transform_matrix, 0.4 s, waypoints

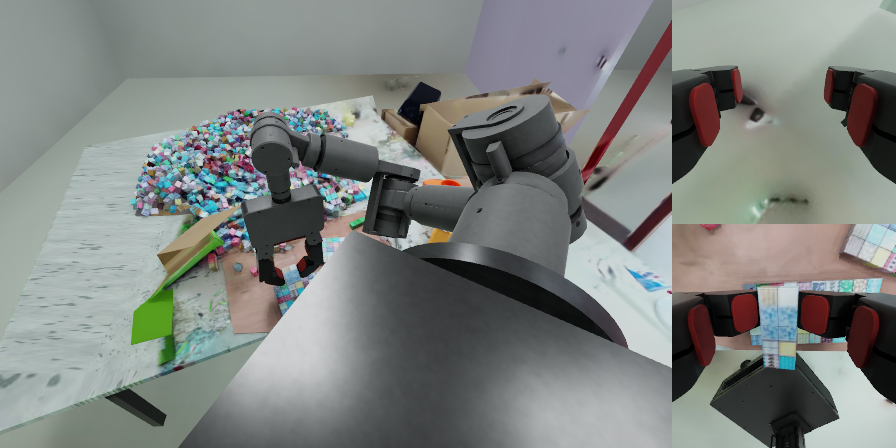R 487 -429 76, 0 0 -100, -61 -79 0, 9. L 709 427 -12, 75 2 -67, 0 -100 -3, 106. Base. Head -59 46. Camera 106 -48 816, 37 -59 -71, -85 -53 -1
right matrix: 0.791 -0.612 -0.002 0.487 -0.612 -0.791 0.003 -0.429 -0.004 -0.001 -1.000 0.076; gripper: 0.009
left matrix: 0.667 0.003 0.745 0.709 -0.022 -0.999 0.024 0.427 0.745 -0.033 -0.666 -0.012; gripper: 0.106
base: 0.000 0.000 0.000
head: -1.023 0.799

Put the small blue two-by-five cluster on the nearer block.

right matrix: 0.790 -0.613 -0.005 0.484 -0.613 -0.790 -0.001 -0.430 -0.003 0.004 -1.000 0.063; gripper: 0.000
left matrix: 0.667 0.001 0.745 0.709 -0.023 -0.999 0.023 0.427 0.745 -0.033 -0.666 -0.012
head: -1.022 0.799
